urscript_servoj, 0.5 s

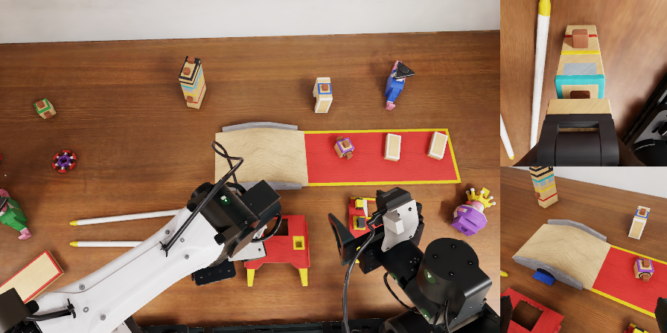R joints 23 18 25 -31 -1 0, 210 -155 218, 83 37 -42, 40 -91 0, 93. L joints -50 87 63 -79 -8 26, 147 113 127, -6 26 -96, -97 -23 0, 31. Camera 66 30 793, 36 -1 -93, -3 -100 0
servoj([0.4027, 0.3226, 0.4380, -0.5409, -0.0126, -0.0069]) # right
rq_move(1) # right
servoj([-0.8808, 1.5118, 1.0964, -1.3811, -0.1403, 0.4570]) # left
rq_move(170) # left

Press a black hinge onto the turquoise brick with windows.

servoj([0.4121, 0.3364, 0.4404, -0.5369, 0.0097, 0.0053]) # right
rq_move(0) # right
servoj([-0.8802, 1.5151, 1.0796, -1.3617, -0.1369, 0.4603]) # left
rq_move(255) # left
